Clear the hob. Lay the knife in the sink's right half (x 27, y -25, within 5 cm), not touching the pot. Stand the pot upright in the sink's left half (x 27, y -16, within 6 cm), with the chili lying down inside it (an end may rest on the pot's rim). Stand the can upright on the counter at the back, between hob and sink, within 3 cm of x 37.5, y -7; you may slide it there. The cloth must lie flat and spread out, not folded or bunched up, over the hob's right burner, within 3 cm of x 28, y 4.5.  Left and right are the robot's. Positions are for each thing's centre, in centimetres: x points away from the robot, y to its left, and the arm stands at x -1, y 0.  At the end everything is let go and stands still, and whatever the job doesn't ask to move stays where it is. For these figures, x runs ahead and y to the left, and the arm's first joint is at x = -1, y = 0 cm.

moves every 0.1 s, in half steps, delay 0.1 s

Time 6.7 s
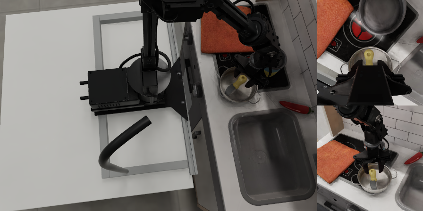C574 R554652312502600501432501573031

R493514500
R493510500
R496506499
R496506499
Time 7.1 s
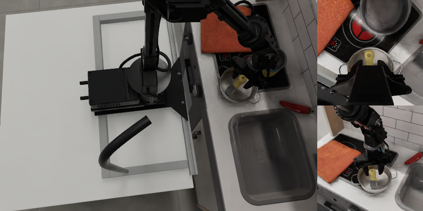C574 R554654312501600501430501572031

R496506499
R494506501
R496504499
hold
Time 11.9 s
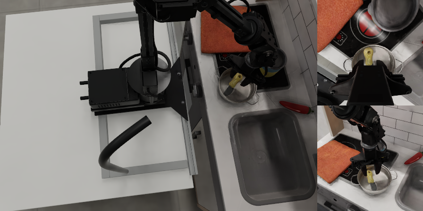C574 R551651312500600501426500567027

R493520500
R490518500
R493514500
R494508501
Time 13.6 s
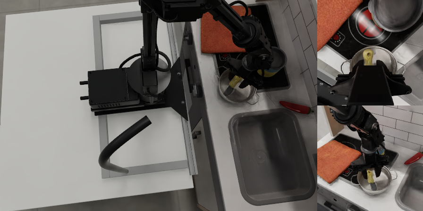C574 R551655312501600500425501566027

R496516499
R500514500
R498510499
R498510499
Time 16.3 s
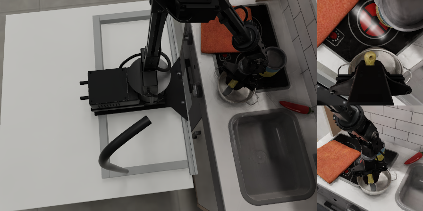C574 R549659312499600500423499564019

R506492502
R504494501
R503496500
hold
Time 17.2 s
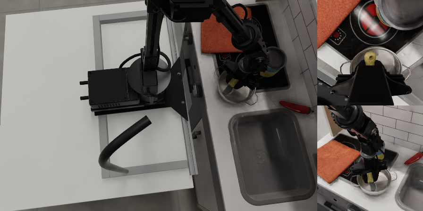C574 R549657312498600500424499565019

R507482500
R506482499
R506478499
R506474499
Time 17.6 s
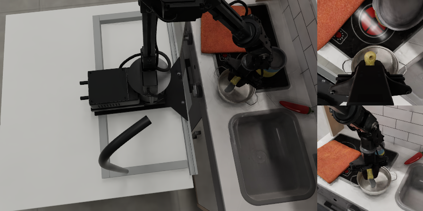C574 R550654312498600500424498565019

R508472499
R508472499
R506482499
R503494500
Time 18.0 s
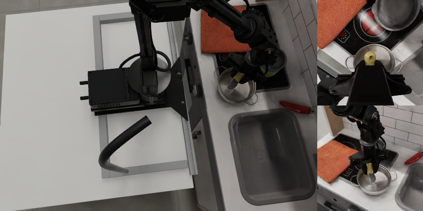C574 R550649312499600501424498565019

hold
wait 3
R511496473500512500500
R520490447500526500500
R525498431500536500500
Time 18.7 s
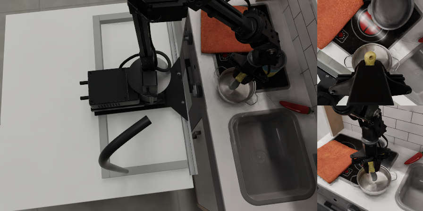C574 R552647310500600501427499568019

R524508428500538500500
R521516428500538503500
R521518428500538503500
R521520428500538503500
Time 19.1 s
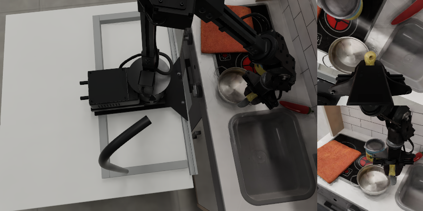C574 R557647297501600500446500584019

R521520428502538501500
R521520428502538501500
R521518428502538501500
R521518428502538501500
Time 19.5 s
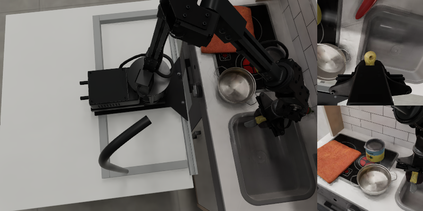C574 R562650283501600500469500595019

R521520428502538501500
R519522432500536503500
R517520430502536504500
R518528433503534502500
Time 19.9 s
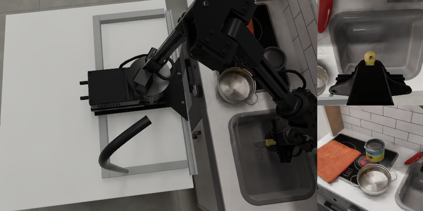C574 R567652270501600500495500600019

R518536433502534501500
R510552447502528501500
R507558460502520501500
R502546477503514502500
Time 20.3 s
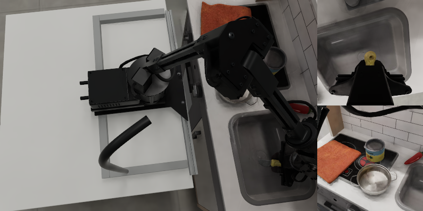C574 R571659258500600500515500599019

R502540487502508501500
R502538491
R499536494
R499530494
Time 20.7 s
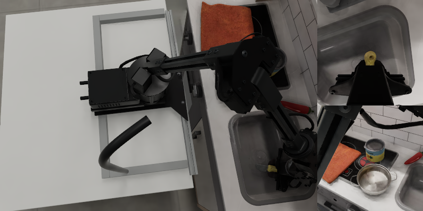C574 R571666256499600501519499598019

R499526494501504498500
R499520494
R498518496
R498520496
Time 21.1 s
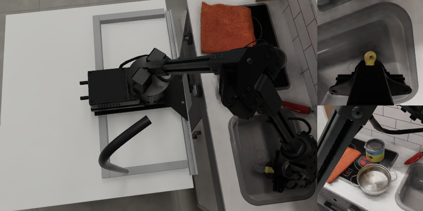C574 R571669255499600501520500598019

R498522499
R498522499
R498516499502502501514
R500510497500502500514
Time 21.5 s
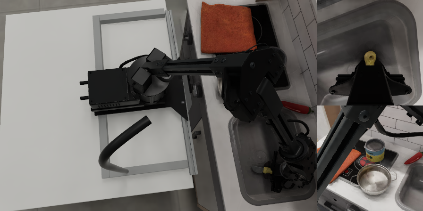C574 R571672255499600501520500598022

R498508496500502500509
R498506499
R497506500
R498508499
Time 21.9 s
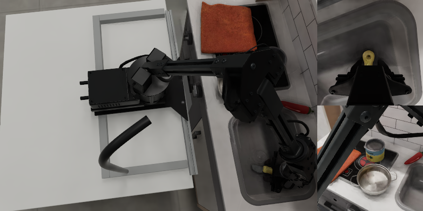C574 R572672255499600500520500598032

R498504499
hold
hold
hold
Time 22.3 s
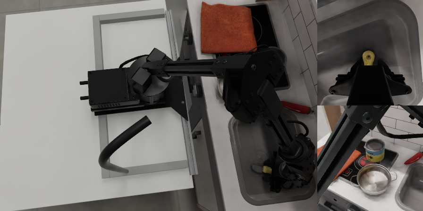C574 R571673255499600501521500598032

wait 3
R500478500
R500458500
R491448516498500496500
R483444530498502493500
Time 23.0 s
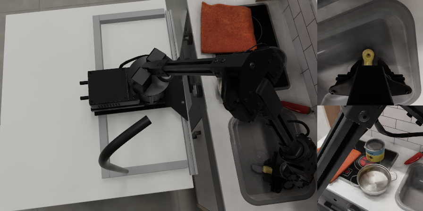C574 R571670255500600500521500598032

R469454544498502493500
R465468556497502490500
R464470561498504489500
R466472565498502489500
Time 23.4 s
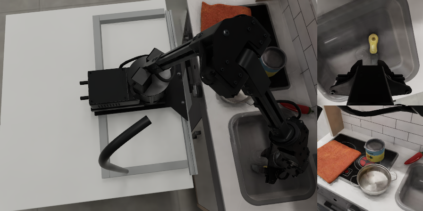C574 R565662261505600497526501597032

R472472564497502490500
R477474568497502490500
R493474570498500489500
R504474571498500489500
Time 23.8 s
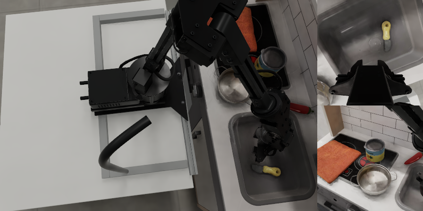C574 R560657272513599494530501595032

R525478567497500490506
R536480562498498493506
R547484553498494493500
R553486545498494493500
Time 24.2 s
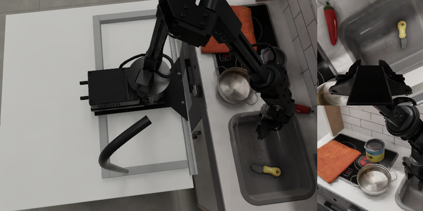C574 R565653284518598494535499594037

R561486539496494495500
R559490537497494498500
R535496527
R529500522
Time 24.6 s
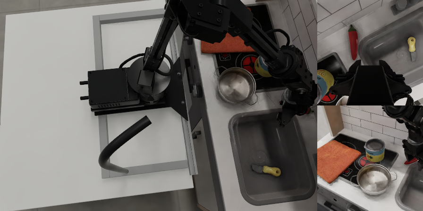C574 R577650290525597492535499594037

R532498521500498500500
R533498523
R520500520
R516504515497496500500
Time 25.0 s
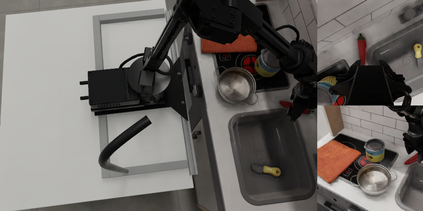C574 R583649293526596492535498593037

R513510512
R513512512
R513510512
R513508510
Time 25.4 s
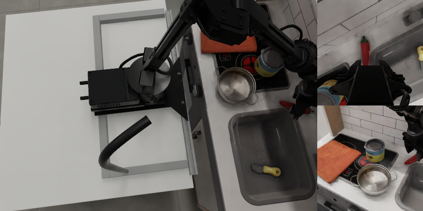C574 R585651294525596492536499593037

R512508511
R510506510
R506504509
R502502507
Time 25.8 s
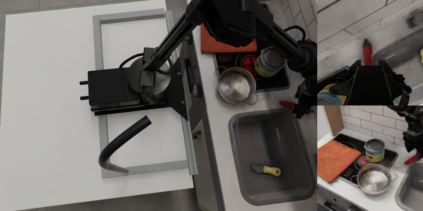C574 R587652295525597492535499593037

R500500507
R501500506
R501500506
R501500506
hold
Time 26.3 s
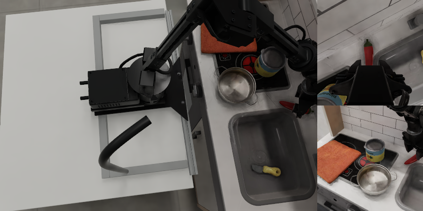C574 R587652295525596492534499594037

hold
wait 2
R506510499502500504500
R511520498504500511500
R514524501506502515500
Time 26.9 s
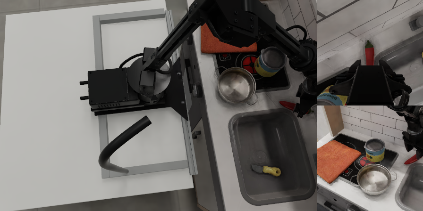C574 R589653295524597492534500594037

R513524500505500514500
R508518499504500511500
R504514498505502506500
R503514500
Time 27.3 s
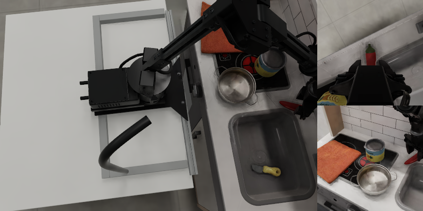C574 R591657296515599493533501594037

R501512498
R501512498
R503512500
R503510500
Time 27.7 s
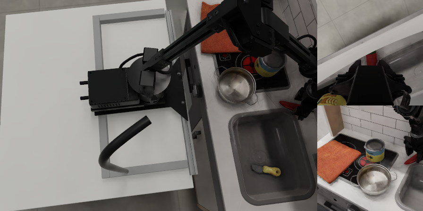C574 R591660296513599494533501594037

R501506498501502498494
R501500498501502498494
R500500500501500498488
R500500500501500498488
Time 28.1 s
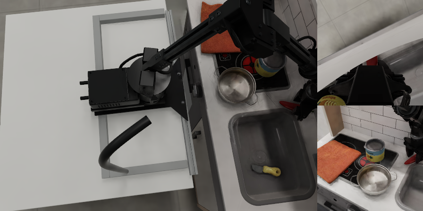C574 R591661296513599494533501594031

R500500497503502500488
R498500499503502500488
R500500500500500500488
R500500500500500500489
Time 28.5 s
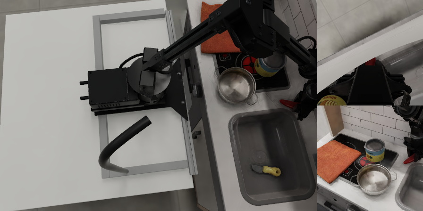C574 R591661296514599495533501594020

R498500499500500500489
R498500499500500500494
R500500500500500500494
R500500500500500500494
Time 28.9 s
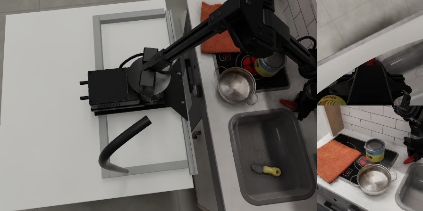C574 R591661296514599495533501594019

R500500500500500500504
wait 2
R500486500
R500474500
R494464501
R492456501
R482458504
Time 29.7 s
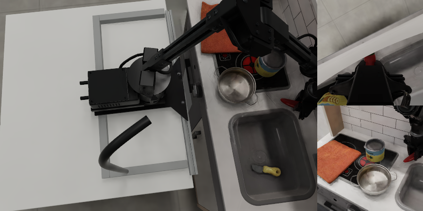C574 R591657296514599495533501594019

R474464505
R462470507
R460472507
R475482506
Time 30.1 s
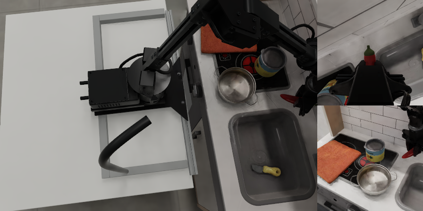C574 R586651297516599494533500594019

R489492504
R493498502
R493498502
R496498502
R496498502
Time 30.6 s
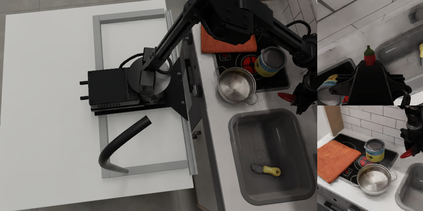C574 R585649297516599494533500594019

R496500502
hold
hold
hold
